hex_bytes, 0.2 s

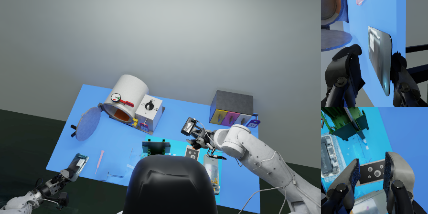R 139 913 350, -56 76 34, 50 -2 87, 30. L -441 1130 233, 64 38 66, -13 91 -40, 33. Camera 1167, 1 87 48, 100 -1 0

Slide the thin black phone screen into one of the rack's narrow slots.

6E68CE6BD70489493CBF080B7557D7800800800B77
